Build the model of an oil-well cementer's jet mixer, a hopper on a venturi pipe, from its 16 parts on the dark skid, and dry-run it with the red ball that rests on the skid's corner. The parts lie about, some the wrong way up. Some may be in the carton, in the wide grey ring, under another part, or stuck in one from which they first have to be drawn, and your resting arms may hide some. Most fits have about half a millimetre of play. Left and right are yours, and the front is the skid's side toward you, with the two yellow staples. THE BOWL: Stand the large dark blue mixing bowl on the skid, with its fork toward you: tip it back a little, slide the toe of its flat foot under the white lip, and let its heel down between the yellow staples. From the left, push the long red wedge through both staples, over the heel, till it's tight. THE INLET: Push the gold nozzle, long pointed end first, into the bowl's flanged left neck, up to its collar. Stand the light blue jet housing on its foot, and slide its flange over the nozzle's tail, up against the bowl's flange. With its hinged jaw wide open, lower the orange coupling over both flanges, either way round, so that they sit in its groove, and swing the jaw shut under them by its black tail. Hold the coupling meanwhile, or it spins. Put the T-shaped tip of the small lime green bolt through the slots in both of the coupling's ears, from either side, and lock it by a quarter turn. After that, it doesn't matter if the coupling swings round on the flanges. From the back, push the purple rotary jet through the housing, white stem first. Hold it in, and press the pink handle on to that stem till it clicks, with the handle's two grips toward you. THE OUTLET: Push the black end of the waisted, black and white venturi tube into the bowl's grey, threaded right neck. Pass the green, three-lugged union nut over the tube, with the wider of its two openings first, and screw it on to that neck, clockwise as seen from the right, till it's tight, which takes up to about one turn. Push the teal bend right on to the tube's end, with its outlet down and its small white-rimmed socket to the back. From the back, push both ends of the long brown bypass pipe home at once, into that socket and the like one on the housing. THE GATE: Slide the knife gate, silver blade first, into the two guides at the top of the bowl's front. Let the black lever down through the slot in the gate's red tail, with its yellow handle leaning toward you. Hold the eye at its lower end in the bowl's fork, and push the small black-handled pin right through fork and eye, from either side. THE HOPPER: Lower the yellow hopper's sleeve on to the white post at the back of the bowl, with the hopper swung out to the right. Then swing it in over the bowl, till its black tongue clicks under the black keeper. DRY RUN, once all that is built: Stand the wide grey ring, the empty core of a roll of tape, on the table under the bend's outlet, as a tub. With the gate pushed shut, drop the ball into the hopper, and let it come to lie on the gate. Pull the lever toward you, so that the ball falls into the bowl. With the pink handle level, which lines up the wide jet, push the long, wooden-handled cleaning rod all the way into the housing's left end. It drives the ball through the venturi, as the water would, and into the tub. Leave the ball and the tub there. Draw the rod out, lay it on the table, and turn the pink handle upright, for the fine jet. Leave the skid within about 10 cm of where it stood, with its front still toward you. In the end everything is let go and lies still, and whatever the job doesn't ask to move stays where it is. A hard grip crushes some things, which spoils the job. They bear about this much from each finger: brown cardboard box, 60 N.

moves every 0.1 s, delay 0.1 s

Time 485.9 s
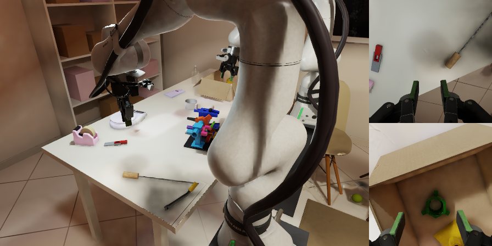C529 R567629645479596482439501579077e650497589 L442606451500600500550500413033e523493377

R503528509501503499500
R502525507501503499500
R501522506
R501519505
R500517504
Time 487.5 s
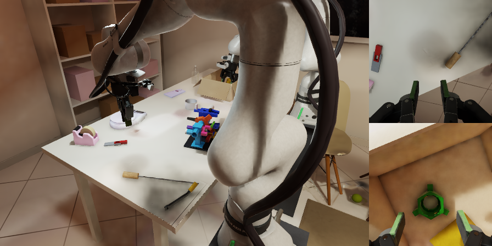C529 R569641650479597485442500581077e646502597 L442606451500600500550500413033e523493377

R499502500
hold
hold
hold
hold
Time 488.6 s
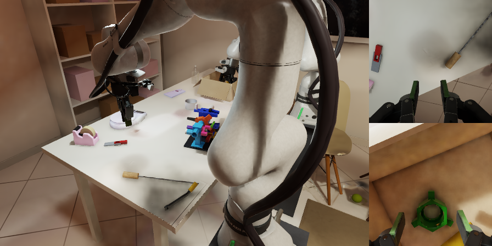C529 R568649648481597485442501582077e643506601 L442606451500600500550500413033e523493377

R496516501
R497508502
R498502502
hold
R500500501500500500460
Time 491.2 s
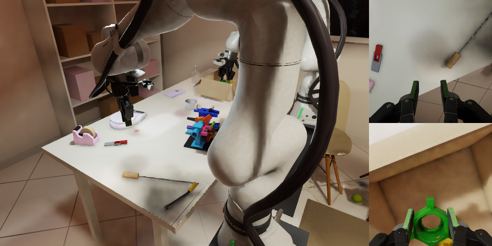C529 R564634651480597486441500580051e646501595 L442606451500600500550500413033e523493377

R502454494497502500490
R503470494497502500490
R504484494497502500490
R504492494497502500490
R504493494497502500490
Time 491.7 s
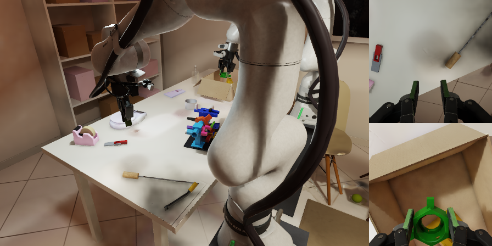C529 R564622651481597486441500580051e649497588 L442606451500600500550500413033e523493377

R503493494497502500490
R503493495
R501493496
R500495497
R499497497
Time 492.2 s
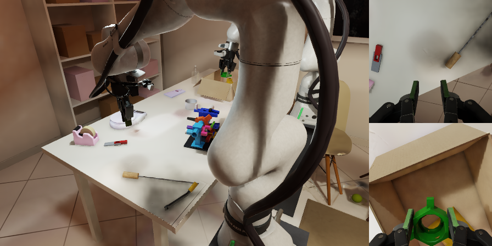C529 R565621650481597484442502581051e650497588 L442606451500600500550500413033e523493377

R500499498
hold
R501502499
R501502500
hold
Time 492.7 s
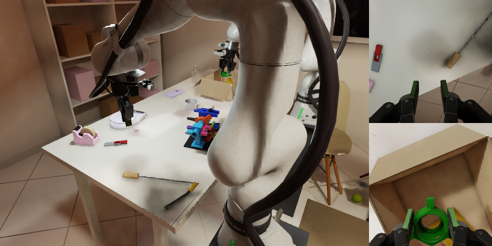C529 R564620649481597484442502581051e650497587 L442606451500600500550500413033e523493377

hold
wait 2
R497498486497497498490 L512498508502500499493
R494496471494494496490 L525496517504500498493
R491494458490492494490 L536493525506499497495
R491493467493493496490 L532494521505499497500
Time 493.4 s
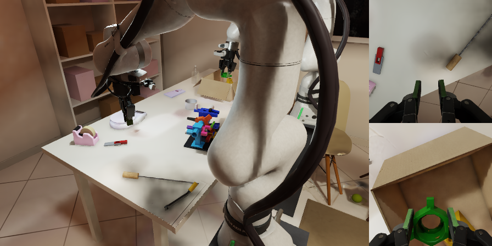C529 R565621646482597481441505580051e650497587 L443606452500600501549501413026e523493377

R489492467492493495490 L534493522506498497500
R489491465491493495490 L536493523507498497500
R488491459489492494490 L541492526508498496500
R489493469492494495490 L533494520506498497500
R487493468491494495490 L534493521506498497500
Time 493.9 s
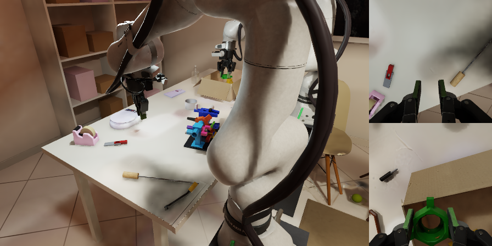C529 R562618629492594467433519572051e649496585 L456604462503600509549506413026e527492374

R487494465490493495490 L536493522506498496500
R485494459488492495490 L541493526507498495500
R486497469490494496490 L533494521506498496500
R485497468490494496490 L534494521506498496500
R485497466488493495490 L535493523506498496500
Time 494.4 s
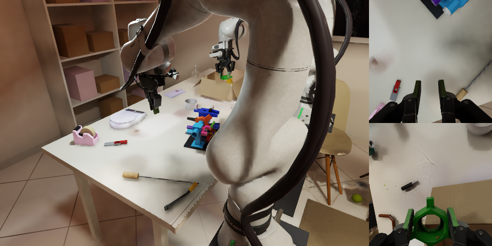C529 R560615615501590457429531563051e647497584 L468601470507599515549510413026e530491373

R483496460487492495490 L540492526507498496500
R484498470489494496490 L533494521506498497500
R483498468489494496490 L534494521506498496500
R484497466488494496490 L536493522506497496500
R483496460486493495490 L540492526507497495500
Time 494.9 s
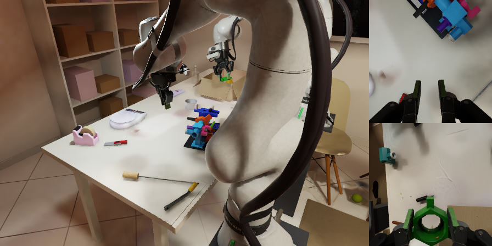C529 R558613601509584446426542552051e644498586 L479599478510597522549515414026e533490372

R484498470489495496490 L532493521506498496500
R484498468489495496490 L534493522506498496500
R484497465487494496490 L535493523506498496500
R483496459486493496490 L540492526507498495500
R485498469489495497490 L533494520505498496500
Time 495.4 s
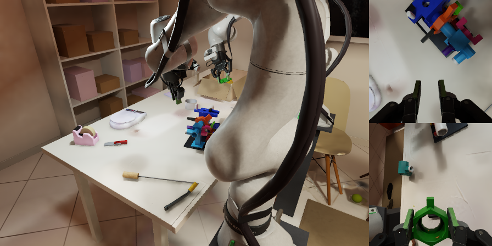C529 R555611587517575436424551540051e640501588 L491597487513595529550519416026e534490371

R484498468488495497490 L534494521506498496500
R485497465487495496490 L535493523506498495500
R484495460485494496490 L540492526507498495500
R485498470488495497490 L532494520505498496500
R484498468488495497490 L533494521505498496500
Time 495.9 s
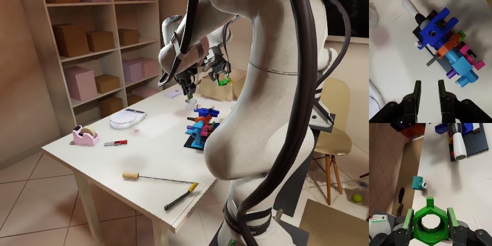C529 R553608573524565428423559527051e635504591 L503595495516592536551524417026e536490372

R484498465487495496490 L534494523506498495500
R483496459485494496490 L539493528507498495500
R485498468488495496490 L532495522505498496500
R485499467487495496490 L533496524505498496500
R485498465486495496490 L534497526505498495500
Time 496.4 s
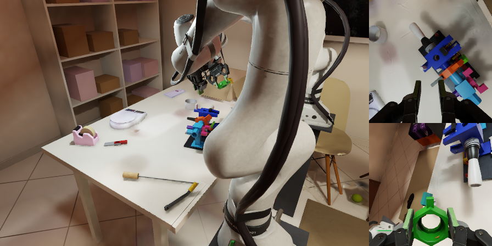C529 R550606559531553421424563513051e630508593 L515592503518589543551528419026e538490372

R484497459484495496490 L538497530506498494500
R485499469488496497490 L530499526504498495500
R485499467488496497490 L532498528505498495500
R485498465486496497490 L533496532505498495500
R485497462485496497490 L537494535506499494500
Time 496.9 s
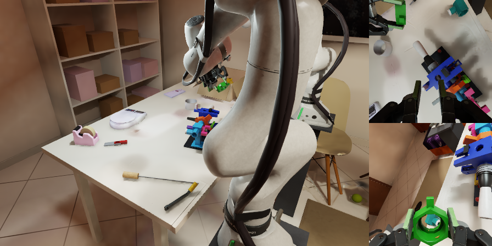C529 R547604545536540416425566499051e624514595 L526590509521585548553532421026e539490374

R486500469488496497490 L531495531505499495500
R487501472489496497490 L520498524503499496500
R488501476490497497490 L510500518502499497500
R489501478490497497490 L504501514501499497500
R490502481491498497490 L504500512501499497500
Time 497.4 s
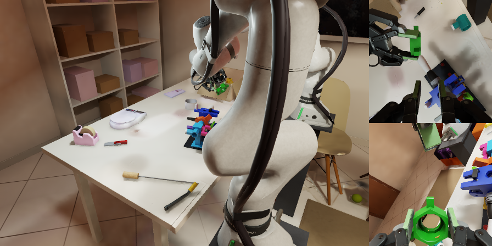C529 R544601533540528412426567488051e619519596 L534589515523582552554534423026e540491377

R490503484493498498490 L504500512501499497500
R491503487494498498490 L504500512
R492503489495498498490 L504501510
R492503490495498498490 L502501508
R493504490495498498490 L501501504
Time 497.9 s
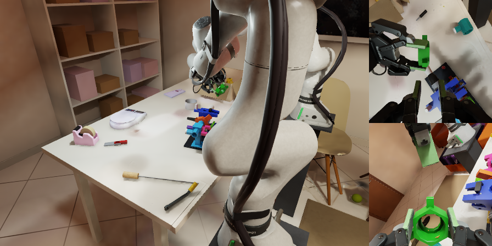C529 R543600528541521411427566482051e616523597 L535589517524581553556533424026e539491378

R493505490495498498490
R494505492496498498490
R494506495497498498490 L499499498
R494506497498499499490 L499499498
R495506498 L499499498
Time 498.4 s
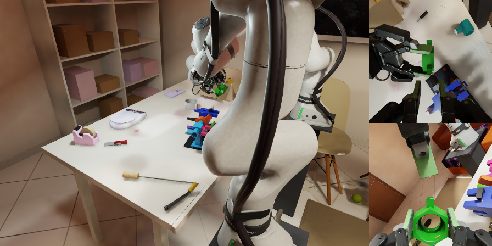C529 R542600525542518411428566479051e615525597 L535589518524581553556533424026e539492380

R495506499 L500499498
R495506499 L500499498
R496506499 L500499498
R497506499 L500499498
R499505501 L500499498
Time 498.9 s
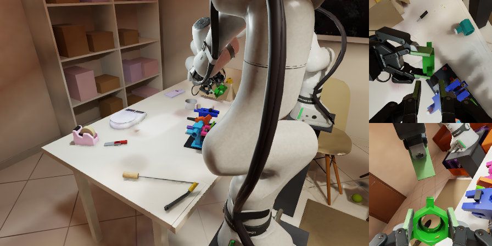C529 R541600525542517411428566478051e613526597 L535589518524581553555533424026e539492380

R500503502 L500499498
R500500502 L500499498
R501499502 L500499498
L501500498
L501500498
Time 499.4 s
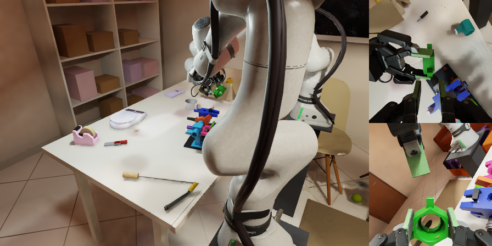C529 R540601525543516411429566477051e612528597 L535589518524581553555533424026e539492379

R502500500 L501501498
R502500500 L500501498
R502500500 L500501498
R502500500 L500501498
R502500500 L500501498
R502500500
R502500500
R502500500
R502501500
R502501500
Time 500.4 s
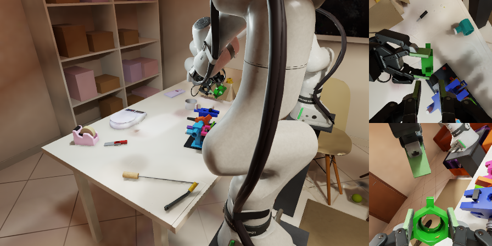C529 R540601525543516411429566478051e612527597 L535589518524581553555533424026e539492379

R502501500
hold
hold
hold
hold
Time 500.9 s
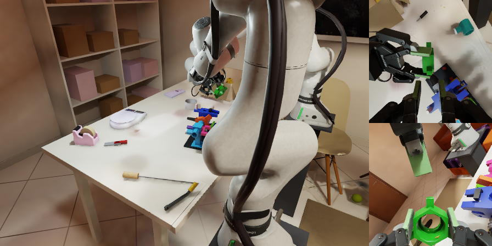C529 R541601525543516411429567478051e613527597 L535589518524581553555533424026e539492379

hold
L504506506
L507511510501501500500
L508513512
L507516515
L505516517
L504515519
L504513520
